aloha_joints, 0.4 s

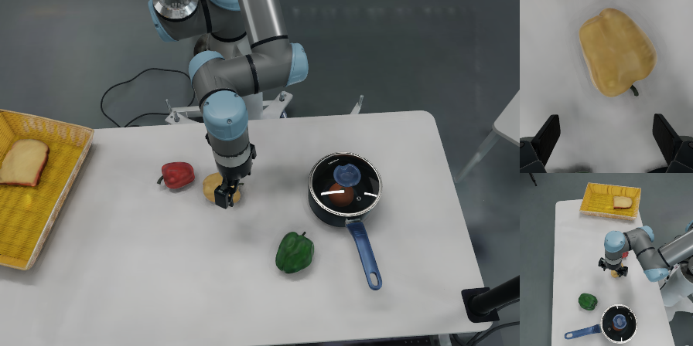R joints 134 -103 -111 -56 91 135, 459 271 86, 0 0 -100, -100 0 0, 87. Camera 826 532 994, -41 -23 -88, -45 89 -2
[2.347, -1.806, -1.946, -0.972, 1.593, 2.348, 1.00]

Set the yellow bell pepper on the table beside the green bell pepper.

[2.294, -1.723, -2.053, -0.949, 1.591, 1.991, 1.00]
